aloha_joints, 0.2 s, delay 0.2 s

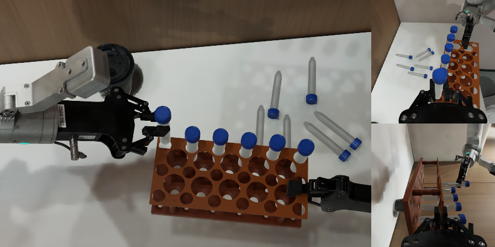R joints 35 65 -48 -90 -34 -57 -14, 437 -141 222, 24 97 0, -1 0 100, 4. L joints -103 42 107 -73 -81 8 -59, 520 42 300, 7 -91 -42, -100 -7 -2, 13. Camera 208 35 970, 42 -4 -91, -10 -100 0
[-1.794, 0.738, 1.859, -1.276, -1.414, 0.138, -1.033, 0.19, 0.614, 1.129, -0.832, -1.575, -0.590, -0.995, -0.250, 0.06]

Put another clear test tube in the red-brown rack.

[-1.746, 0.738, 1.877, -1.283, -1.396, 0.090, -1.008, 0.00, 0.614, 1.129, -0.832, -1.575, -0.590, -0.995, -0.250, 0.00]
